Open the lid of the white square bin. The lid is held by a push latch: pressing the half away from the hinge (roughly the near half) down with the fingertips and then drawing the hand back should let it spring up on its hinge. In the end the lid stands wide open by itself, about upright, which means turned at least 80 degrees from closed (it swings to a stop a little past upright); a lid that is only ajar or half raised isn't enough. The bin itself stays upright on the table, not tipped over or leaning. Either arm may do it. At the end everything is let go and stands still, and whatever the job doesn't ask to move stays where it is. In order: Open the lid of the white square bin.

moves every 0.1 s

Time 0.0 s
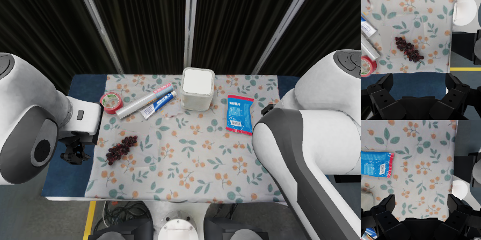C567 R562638292499600498500498400085e563553175 L437635291498600501497501400085e438553171

R492503513500500500460
R485506525500500500460
R485506524500500500460
R479510531498500500460
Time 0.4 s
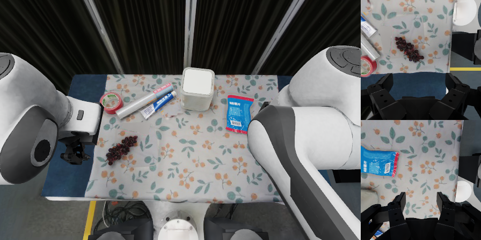C567 R561638296500600501501501400051e563552177 L437635291498600501497501400085e438553171

R475512536497501501460
R472513541497501501460
R470515545497501502473
R469516546497501502489
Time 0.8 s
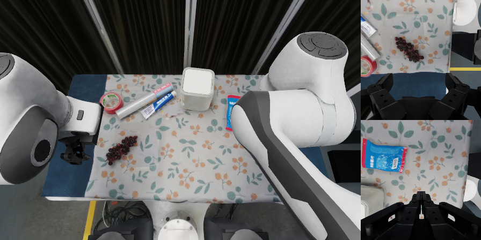C567 R554640307501600501501501400002e562547190 L437635291498600501497501400085e438553171

R470516545497502502500
R470516545498502502500
R469515545498502502500
R469515544
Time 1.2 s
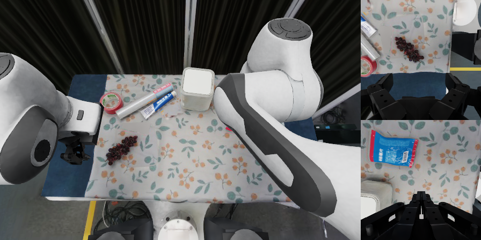C567 R547644319501600501501501400001e561545205 L437635291498600501497501400085e438553171

R469516544
R469516545
R471517544
R471518545
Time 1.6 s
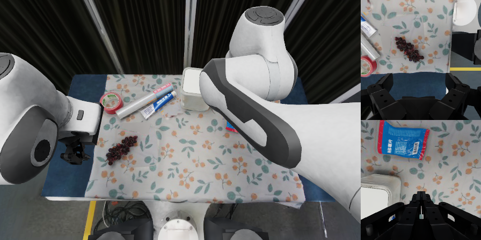C567 R539647331500600501501501400001e560545219 L437635291498600501497501400085e438553171

R472519545
R473519545
R473521545
R474522545499500499499
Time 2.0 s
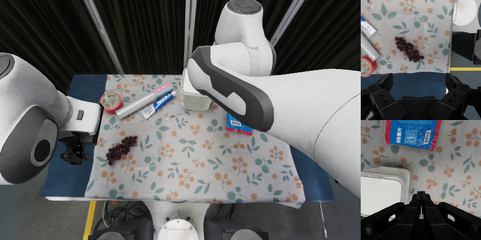C567 R532651341498600500500500400001e558548231 L437635291498600501497501400085e438553171

R475522545
R477524543
R479524540
R483524536
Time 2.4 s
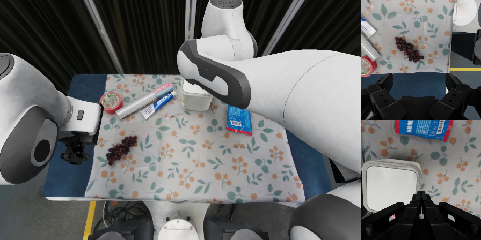C567 R525656352498600500501500400001e556552243 L437635291498600501497501400085e438553171

R486521531
R490516524
R493515518
R495514514501501497499
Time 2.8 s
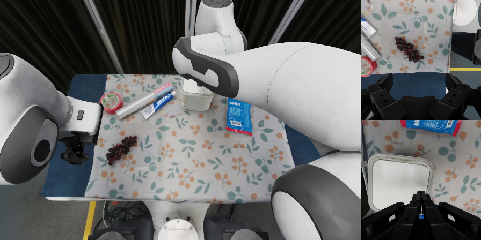C567 R521661359497600499501499400001e555557251 L437635291498600501497501400085e438553171

R496514511501501497499
R496514509
R496514509
R497513509
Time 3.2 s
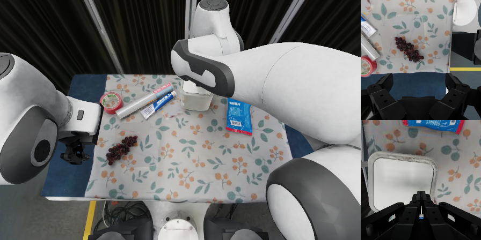C567 R520664360498600500500500400001e554558254 L437635291498600501497501400085e438553171

R497513509
R498512509
R499510507
R499508506
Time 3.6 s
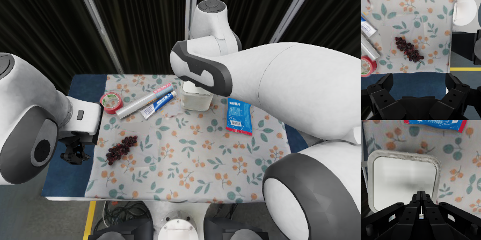C567 R519666361498600500500500400001e554559255 L437635291498600501497501400085e438553171

R500506505
R500505505
R500505505
R500505504
R500505504
R500506504
R500506504
R500506504
R500505504
R500505504
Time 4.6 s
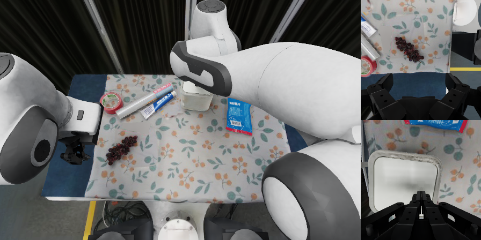C567 R519666362498600500500500400001e554559255 L437635291498600501497501400085e438553171

R499505504
R500504503
R500504503
R500504503
R500503503
R500503503
R500503503
R500504503
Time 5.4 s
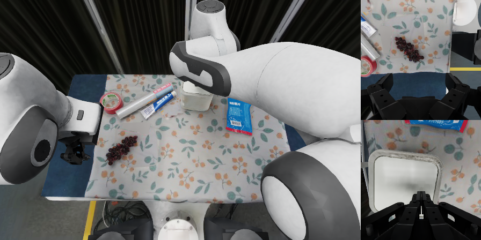C567 R519667362499600500500500400001e553559256 L437635291498600501497501400085e438553171

R500504503
R500503502
R500503502
R501502502
R501502502
R500505502
R500508502
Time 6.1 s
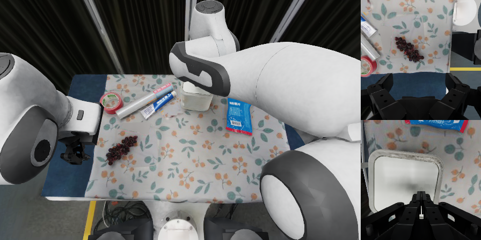C567 R519667362499600500500500400001e553560256 L437635291498600501497501400085e438553171

R500509502
R500511502
R500511502
R501510502
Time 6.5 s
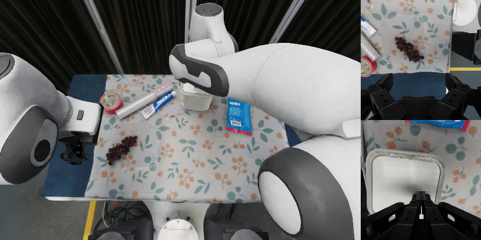C567 R519670362499600500500500400001e553561257 L437635291498600501497501400085e438553171

R501510501
R501511501
R501508501
R501509500
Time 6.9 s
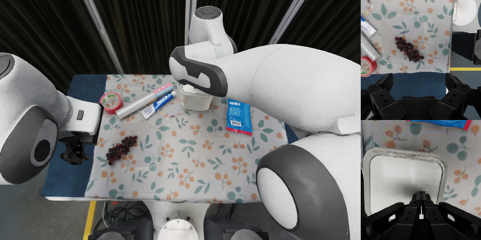C567 R518672363499600500500500400001e553561258 L437635291498600501497501400085e438553171

R502510500
R502508500
R502511500
R502514500
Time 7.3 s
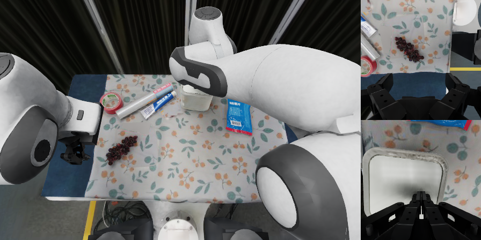C567 R518672363499600500500500400001e553562259 L437635291498600501497501400085e438553171

R502514500
R500500500500500500499
R500500500
hold
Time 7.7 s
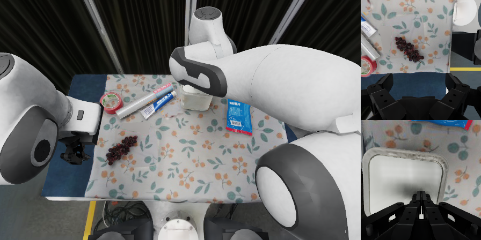C567 R518672363499600500500500400001e553562259 L437635291498600501497501400085e438553171

hold
R500487496
R499474493
R498457479
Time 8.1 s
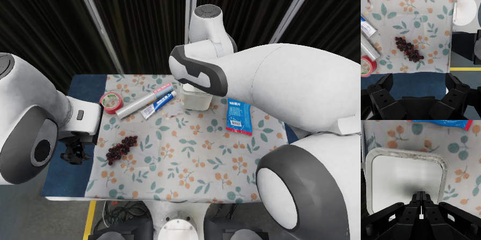C567 R518669363499600501500501400001e553561257 L437635291498600501497501400085e438553171

R496445466
R494438454499500500540
R493437445499501501540
R495457452499501501540
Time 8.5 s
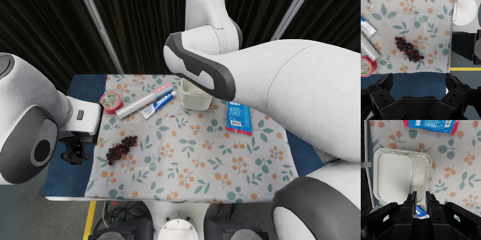C567 R517654358501600502501502400016e554555249 L437635291498600501497501400085e438553171

R498477462498501502540
R500495474498501502540
R501505482497501503540
R500507486497501503530
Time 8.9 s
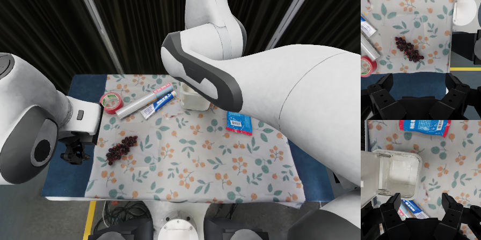C567 R516647351502600502501502400074e554551241 L437635291498600501497501400085e438553171

R500505488497501503518
R499503490498501503505
R499502491498501503500
R499502491498501503500
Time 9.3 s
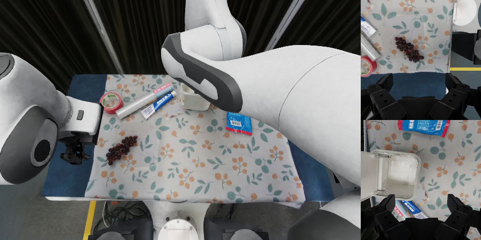C567 R517648351502600502501502400085e554551241 L437635291498600501497501400085e438553171

R499502491498501503500
R499502491498501503500
R499502491498501503500
R500501492499501502500
R501500493
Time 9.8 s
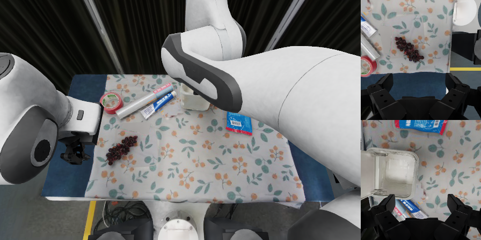C567 R516649350500600500500500400085e554551241 L437635291498600501497501400085e438553171

R502499495
R502497496
R502497497
R502496497
R502497497
R502497497
R502497497
R502497497
R502497497
R502497498
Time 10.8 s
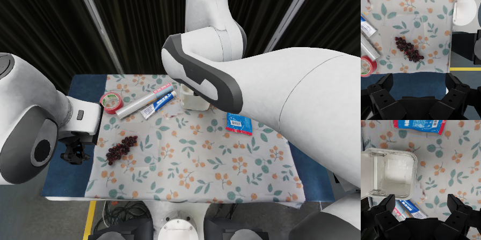C567 R516649349500600500500500400085e554551240 L437635291498600501497501400085e438553171

R502498498
hold
hold
hold
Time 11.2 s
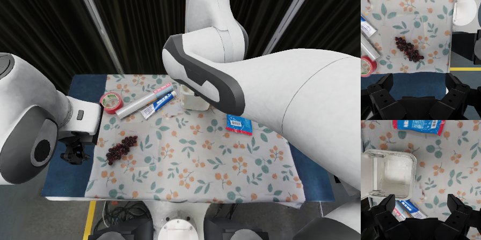C567 R516648348500600500499500400085e555551239 L437635291498600501497501400085e438553171

R499501502
hold
hold
hold
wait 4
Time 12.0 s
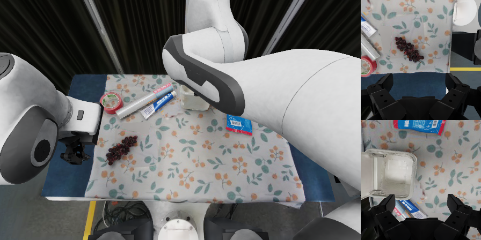C567 R516648348500600501500501400085e555551239 L437635291498600501497501400085e438553171

hold
hold
hold
hold
